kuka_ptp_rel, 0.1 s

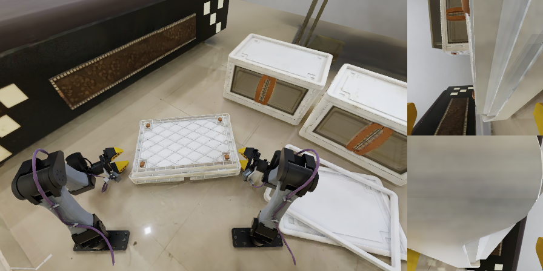R joints -23 110 28 62 -84 -114, 328 -269 94, 47 88 -4, -3 6 100, 93. L joints 25 108 26 59 82 113, 328 280 97, 53 -85 -5, -1 6 -100, 93. Camera -114 -67 831, 61 -4 -79, -2 -100 3

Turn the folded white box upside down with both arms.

R: PTP_REL {A1 -0.17, A2 -0.12, A3 0.25, A4 -0.61, A5 -0.17, A6 -0.47}
L: PTP_REL {A1 0.50, A2 -1.00, A3 0.02, A4 -1.25, A5 -0.04, A6 0.89}
L: GRIP(92.7)
